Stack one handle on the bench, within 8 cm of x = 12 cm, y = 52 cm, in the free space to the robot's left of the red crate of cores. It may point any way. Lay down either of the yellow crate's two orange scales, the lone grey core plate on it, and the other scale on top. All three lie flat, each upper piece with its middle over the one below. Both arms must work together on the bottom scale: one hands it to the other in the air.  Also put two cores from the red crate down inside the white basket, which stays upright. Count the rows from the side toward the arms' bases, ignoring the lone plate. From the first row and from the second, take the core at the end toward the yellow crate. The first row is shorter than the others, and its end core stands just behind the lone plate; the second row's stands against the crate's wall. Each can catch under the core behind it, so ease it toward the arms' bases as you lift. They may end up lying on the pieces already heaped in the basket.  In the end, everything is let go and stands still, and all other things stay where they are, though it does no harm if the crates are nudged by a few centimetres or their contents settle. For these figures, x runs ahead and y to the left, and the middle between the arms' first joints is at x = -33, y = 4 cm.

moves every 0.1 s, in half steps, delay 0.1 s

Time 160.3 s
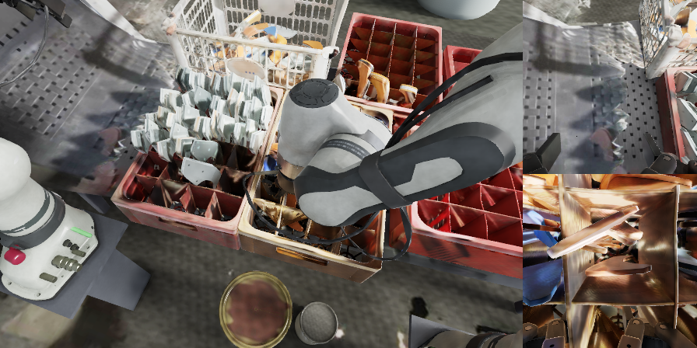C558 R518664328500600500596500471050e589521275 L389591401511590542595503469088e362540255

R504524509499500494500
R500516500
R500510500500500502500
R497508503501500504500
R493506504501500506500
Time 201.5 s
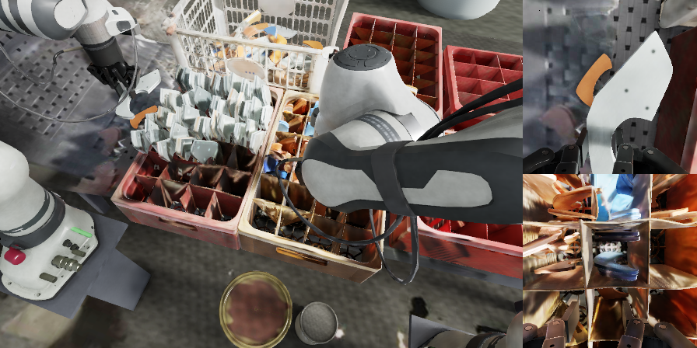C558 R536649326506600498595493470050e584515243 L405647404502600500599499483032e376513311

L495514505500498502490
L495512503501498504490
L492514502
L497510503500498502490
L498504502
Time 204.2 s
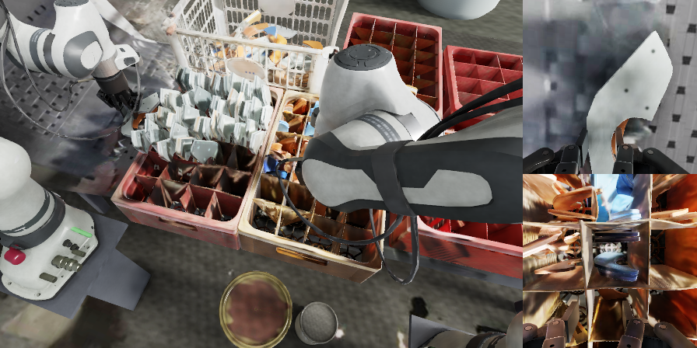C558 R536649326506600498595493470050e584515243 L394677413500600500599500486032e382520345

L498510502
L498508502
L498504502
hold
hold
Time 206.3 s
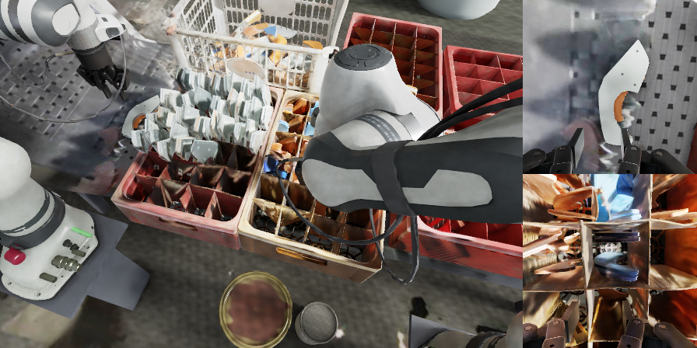C558 R536649326506600498595493470050e584515243 L393653411500600501599501485044e377514321

L501494496
L502504498
hold
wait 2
R498512498
R498524498
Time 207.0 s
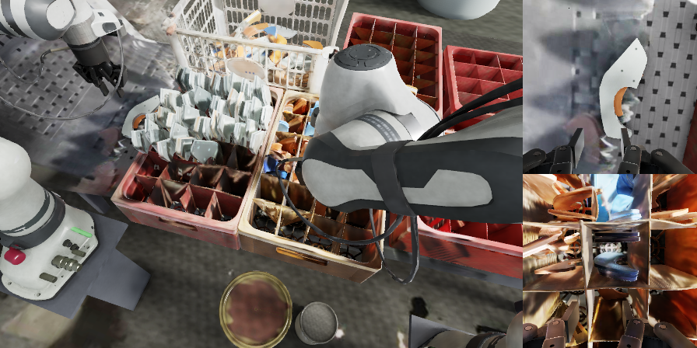C558 R536649326506600498595493470050e584515243 L392651410500600500599500485044e376513318

R498544498
R500552500
R498552500
R498544502
R500532502
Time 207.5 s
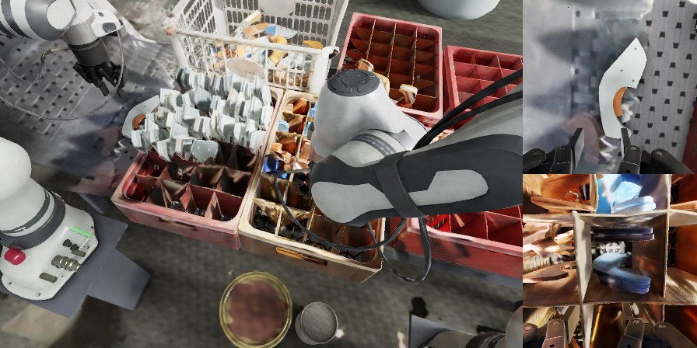C558 R535659325506600498595493471050e589516257 L393651410500600500599500485044e376513318

R500522500
R500518502
R500518500
R500520500
R500518502
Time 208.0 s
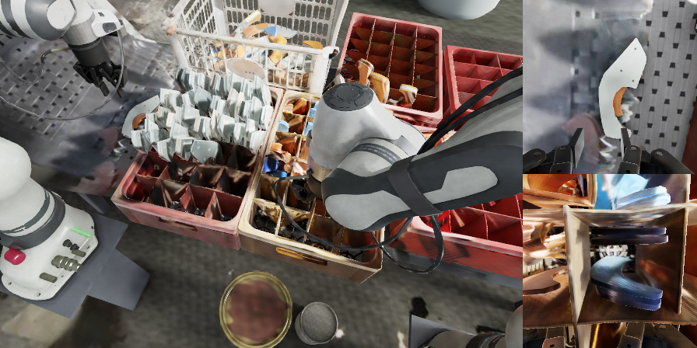C558 R536665326506600498595493470050e593517267 L393651410500600500599500485044e376513318

R497514503500500502500
R495510503501500506500
R495506503504502507500
R494504501504500507500
R490502502503500505500
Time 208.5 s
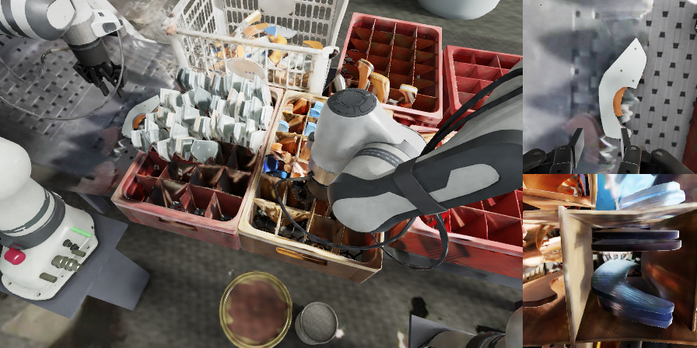C558 R535668327503600499595497470050e595519272 L393651410500600500599500485044e376513318

R484500504501500506500
R484500504
R484498504
R484494502
R484490500
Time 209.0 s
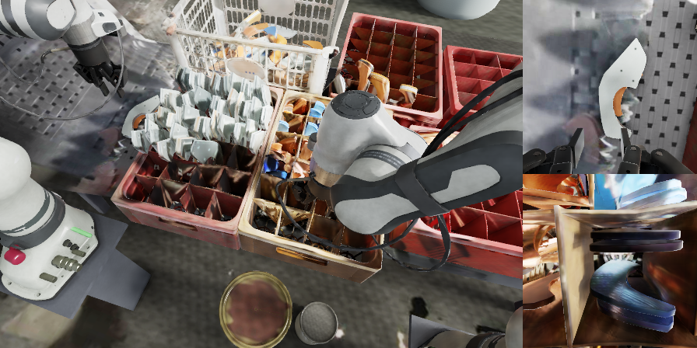C558 R535669327501600499595498470050e595519272 L393651410500600500599500485044e376513318

R484484500
R487482497
R487482497
R487484499
R490490500
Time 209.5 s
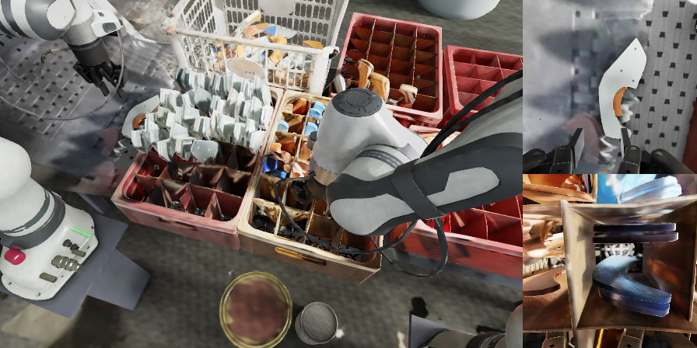C558 R534666325501600499595499470050e594518269 L393651410500600500599500485044e376513318

R490494502
R491494504
R493494504
R493496504
R493496504
R493496504
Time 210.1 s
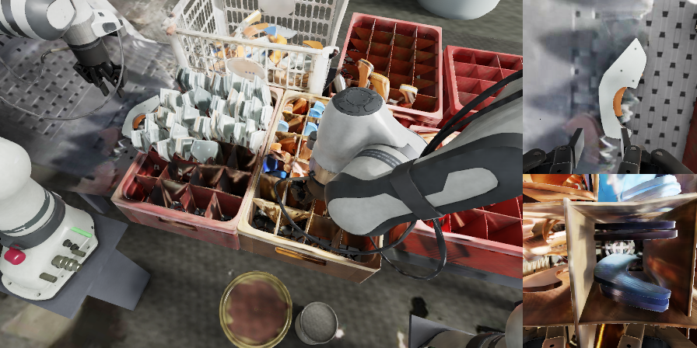C558 R533666325500600499595499470050e593517268 L393651410500600500599500485044e376513318

R493496504
R500496500502500500500
R505494497502500498500
R505504497501500496500
R505514497499500494500
R500518502500500498500
R497510505500500502500
R493502504503500503500
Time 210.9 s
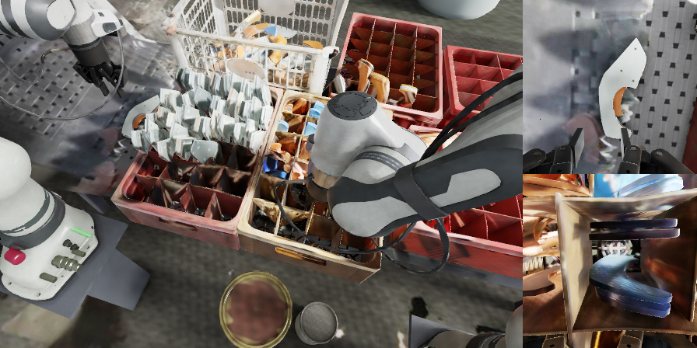C558 R534668325502600499595497470050e594518271 L393651410500600500599500485044e376513318

R489502498501500504500
R490500502
R488500503
R488496501
R487490499
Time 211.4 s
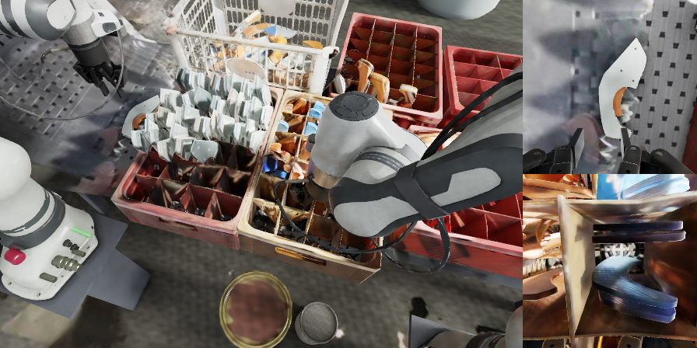C558 R534668326501600499595499470050e595519271 L393651410500600500599500485044e376513318

R487486497
R485482495
R485482495
R483482496
R483484498
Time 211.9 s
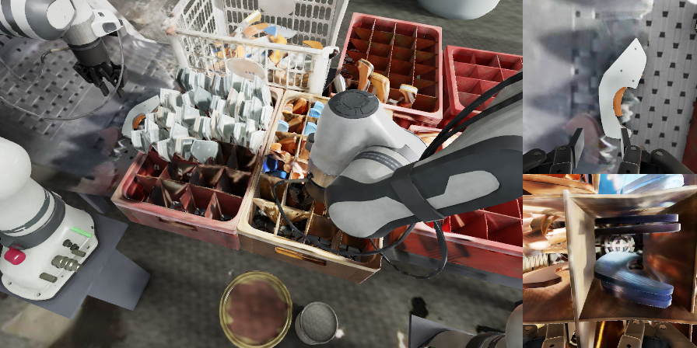C558 R533666324501600499595498470050e593518268 L393651410500600500599500485044e376513318

R483486498
R484488500
R484490500
R484492502
R486492501
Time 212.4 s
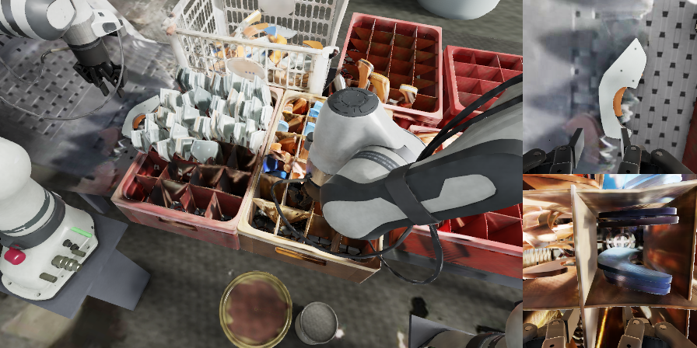C558 R532665323502600499595498470050e592517265 L393651410500600500599500485044e376513318

R486494501
R486494501
R486494503
R486494503
R486494503
R486494503
R494494499
R500496498
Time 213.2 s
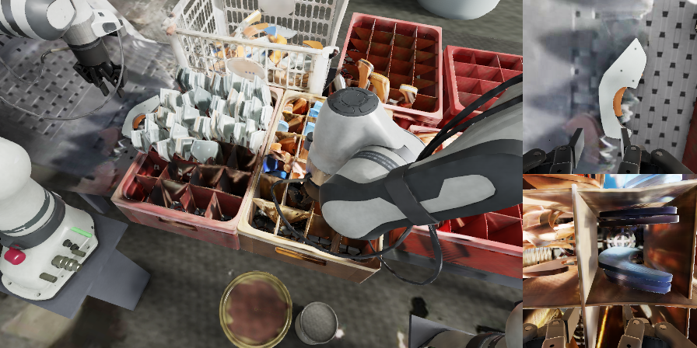C558 R532664323501600499595498470050e592517264 L393651410500600500599500485044e376513318

R505498497
R510502498
R510512500
R505520503500500498500
R501522504
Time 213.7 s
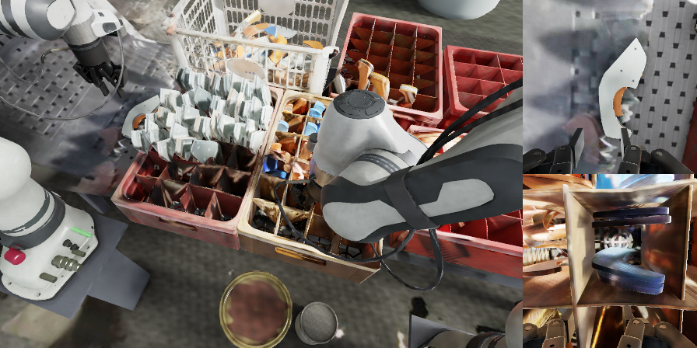C558 R533665323501600500595499470050e591516262 L393651410500600500599500485044e376513318

R499516506
R495506505502500502500
R488502501
R488500501
R490500502
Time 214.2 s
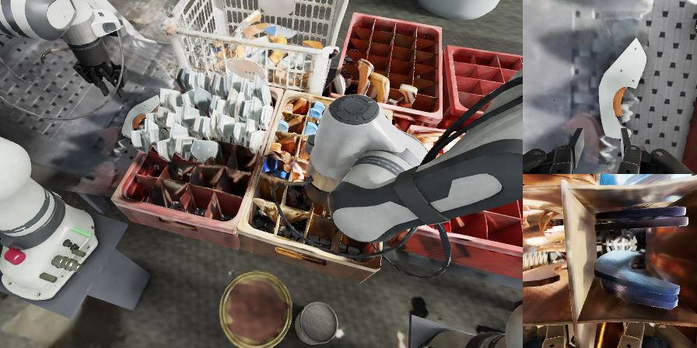C558 R533668324501600500595499470050e594518270 L393651410500600500599500485044e376513318

R492494500
R492490500
R491486498
R491482498
R497474495502486502500
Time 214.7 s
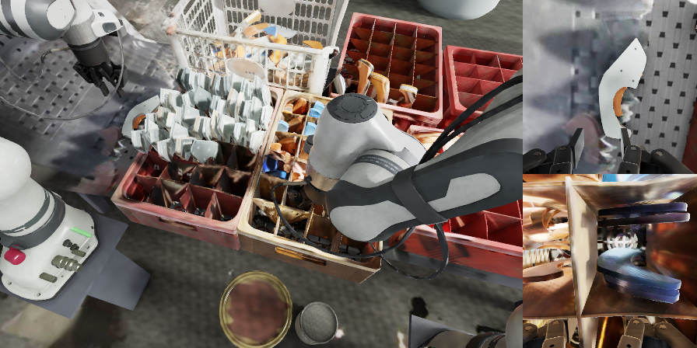C558 R532667323501600499595499470050e593518268 L393651410500600500599500485044e376513318

R502468491502472502500
R510468490500474500500
R508472490500478498500
R505466493498474500500
R507458494498468500500
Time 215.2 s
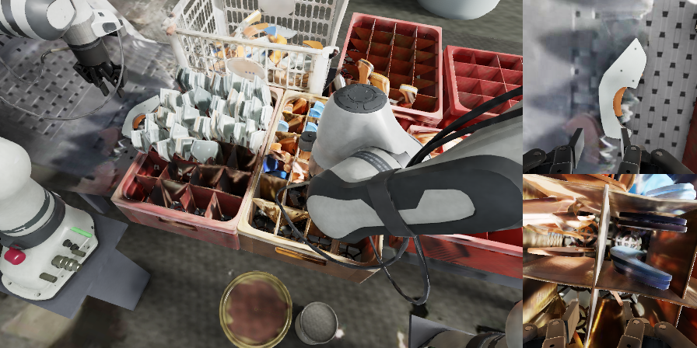C558 R532660322500600500600500491050e585516251 L393651410500600500599500485044e376513318

R508452492500466500500
R506452490500464500500
R511466493505466503470
R514476499512468506470
R518490500518470506474
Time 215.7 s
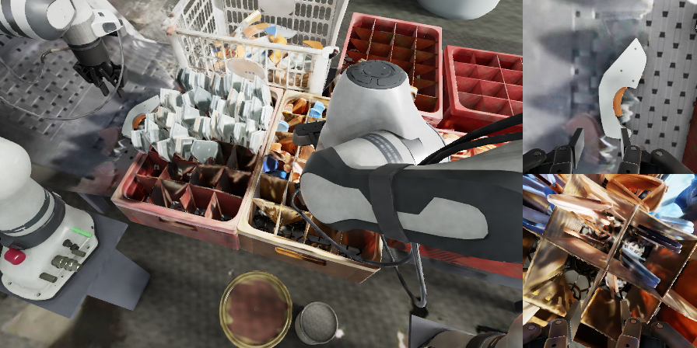C558 R534649321499600502597500523041e583516235 L393651410500600500599500485044e376513318

R520496499520472508485
R519498502520474508495
R517498504518476508500
R509506502512488506500
R504512501
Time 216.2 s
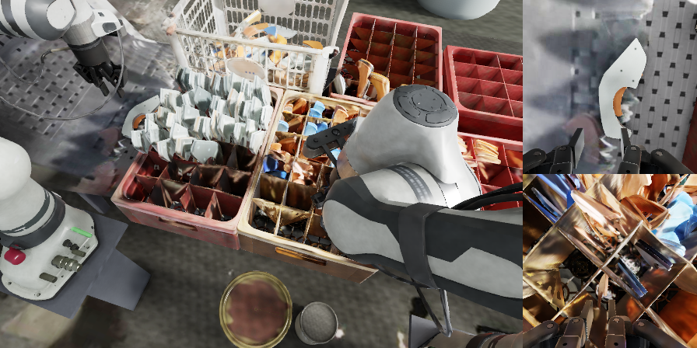C558 R538648322492598517590500544020e586517226 L393651410500600500599500485044e376513318

R498516502
R497514505500498500500
R499514504
R499514504
R499510504
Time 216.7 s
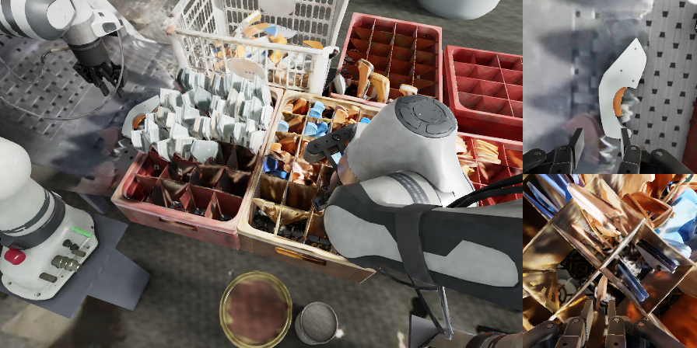C558 R538652323491598518589500546020e586516230 L393651410500600500599500485044e376513318

R500504502
hold
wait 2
R498510502
R497520505
R497520505
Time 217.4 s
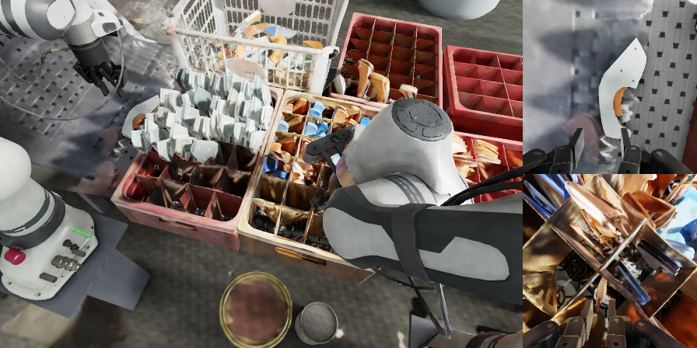C558 R538654323491598518589500546020e586516233 L393651410500600500599500485044e376513318

R499516504
R497512503
R496512501
R499512504502500502493
R501512504502500502493
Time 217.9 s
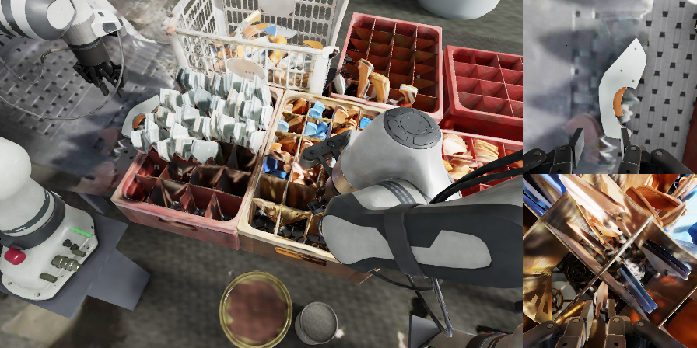C558 R537658324491598518589500546019e585515239 L393651410500600500599500485044e376513318

R500510502500498500495
R500510502
R497508505
R498512500
R499510504
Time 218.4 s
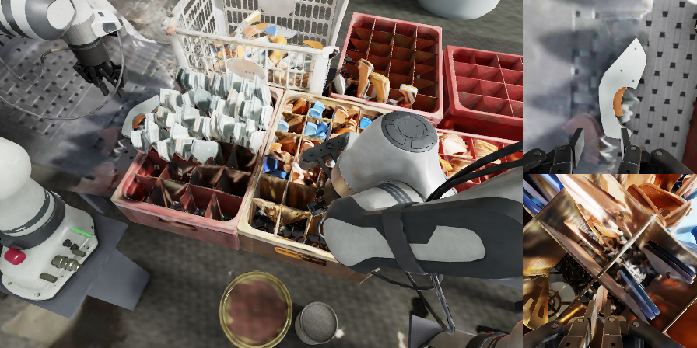C558 R537660324490598518588500547013e585515243 L393651410500600500599500485044e376513318

R501506504500502500488
R498504502500500500488
R498502500500500500491
hold
hold
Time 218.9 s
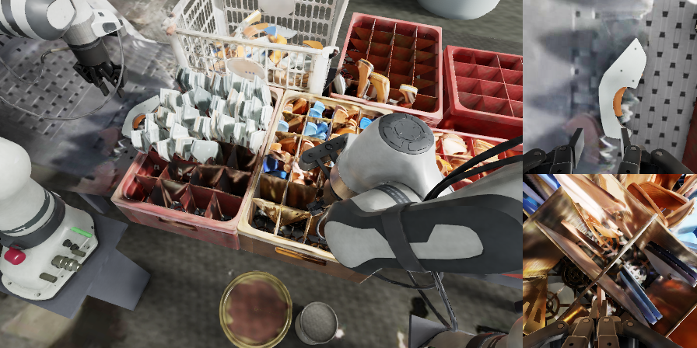C558 R537661324491598518589500546004e585515246 L393651410500600500599500485044e376513318

hold
R500486500505500503496
R500472500509500504496
R500456500512500506496
R499454496509500504496
R500442498
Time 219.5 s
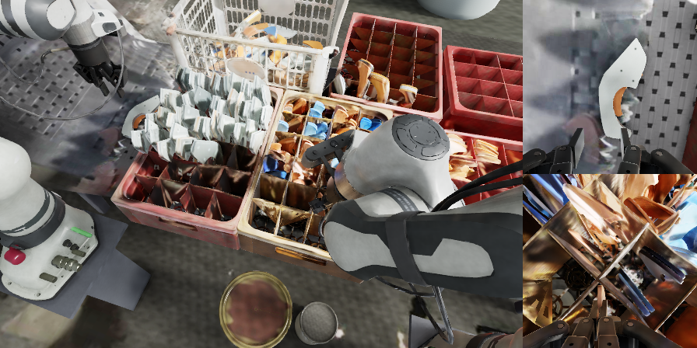C558 R537655325488596524589500546004e586515236 L393651410500600500599500485044e376513318

R502430498
R501434496
R499436496 L509488496501504496500
R502438498 L521474491502510491500
R500428500 L526466486502512489500
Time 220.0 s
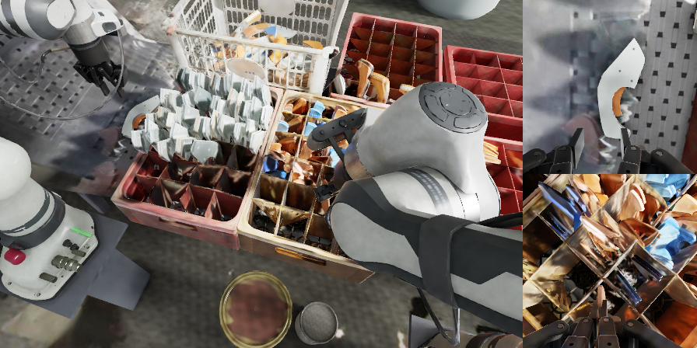C558 R537640325487596525589500546004e589518218 L394650410501600500598499482044e375513316

R489414505493504506496 L537446475503518485500
R479402517491510512496 L553432469505526478500
R467394534484516520496 L565416462506530472500
R462402540483520522496 L561418461504530472500
R461434536486516520496 L551432472503526477500
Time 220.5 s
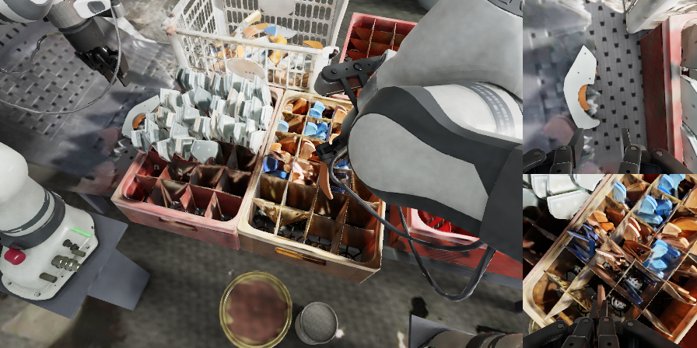C558 R532616330480596520592512536004e592520212 L406634404519598503591484461044e369515300

R464456531489510517496 L546440475502522481500
R470472521492510512496 L540448477502518483500
R468472524493510514496 L542446476502520483500
R465474526493510514496 L544446476504520483500
R465482526493510514496 L542446478502520483500
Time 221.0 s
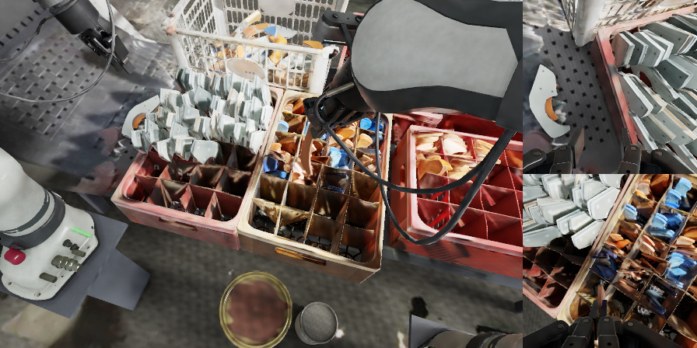C558 R524606338469594515593527524004e591517221 L418619398534594500578472444044e361518290

R464486529495510513496 L540446477502520483500
R460490530495510513496 L540444477502522481500
R460494530495510513496 L542446476504520481500
R460494532495510513496 L542446476504520481500
R462494531495510515496 L542446476502520483500
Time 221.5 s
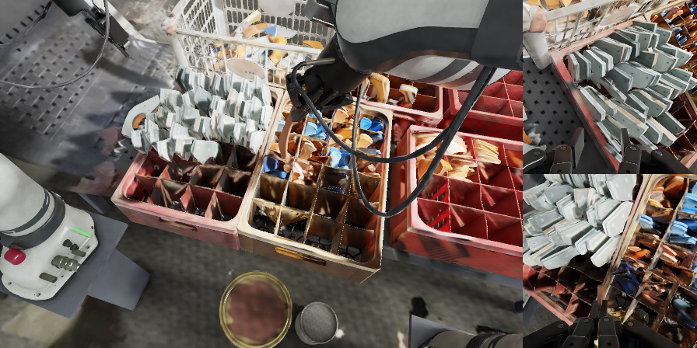C558 R515603346460591514591538513004e591515232 L429605393548588496561463429044e354521287

R461494527497508513496 L540444477502520483500
R460496530497510513496 L540446477502520483500
R456494533495512515496 L541446474502520481500
R460496530495510513496 L536452479503518485500
R457496535495510515496 L540458478503518485500
